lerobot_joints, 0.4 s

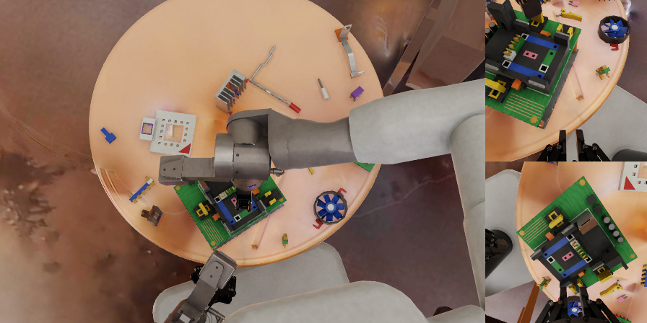R joints 63 19 -104 -87 83 68 -16, 311 -37 158, -4 -1 -100, 92 -39 -4, 16. L joints -37 36 126 -95 -53 -9 39, 198 39 67, 44 -55 -71, -78 -62 0, 12. Camera 113 32 1304, 22 -7 -97, -30 -95 0
{"right_j1.pos": 63.0, "right_j2.pos": 19.2, "right_j3.pos": -103.9, "right_j4.pos": -87.0, "right_j5.pos": 82.9, "right_j6.pos": 67.7, "right_j7.pos": -16.3, "right_grip.pos": 23, "left_j1.pos": -36.9, "left_j2.pos": 35.9, "left_j3.pos": 125.6, "left_j4.pos": -95.0, "left_j5.pos": -52.8, "left_j6.pos": -9.3, "left_j7.pos": 39.0, "left_grip.pos": 17}

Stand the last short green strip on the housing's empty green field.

{"right_j1.pos": 58.7, "right_j2.pos": 26.3, "right_j3.pos": -100.2, "right_j4.pos": -92.5, "right_j5.pos": 134.5, "right_j6.pos": 45.9, "right_j7.pos": -63.5, "right_grip.pos": 23, "left_j1.pos": -36.9, "left_j2.pos": 35.9, "left_j3.pos": 125.6, "left_j4.pos": -95.0, "left_j5.pos": -52.8, "left_j6.pos": -9.3, "left_j7.pos": 39.0, "left_grip.pos": 17}
